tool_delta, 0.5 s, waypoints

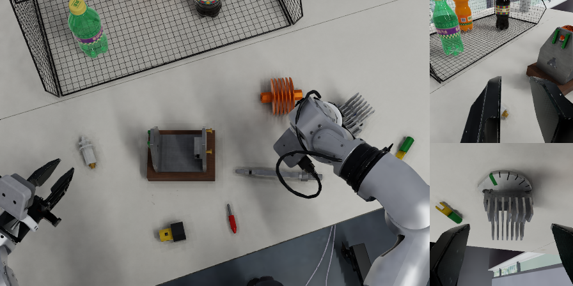R 206 828 309, 39 88 28, -60 2 80, 71. L -247 790 217, 53 20 83, 84 0 -54, 24. Camera 917, 0 95 31, 100 0 0

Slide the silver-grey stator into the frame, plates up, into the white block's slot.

R502502552499498501501 L500500500500500500499
